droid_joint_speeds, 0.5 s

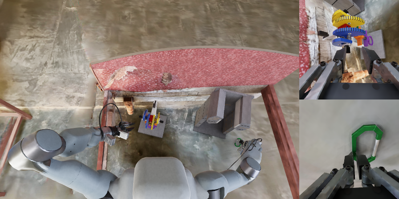R joints -42 36 -24 21 -89 26 11, 310 -770 10, 28 -23 -93, 63 78 0, 6. L joints 87 59 -13 -134 -28 -24 -22, 351 127 465, 38 -66 -65, -72 24 -66, 30. Camera 53 30 1549, 40 -1 -91, -1 -100 0

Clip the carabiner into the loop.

[-0.25, -0.32, 0.13, 0.59, 0.25, 0.02, -0.29, 1.00, 0.00, 0.00, 0.00, 0.00, 0.00, 0.00, 0.00, 0.70]
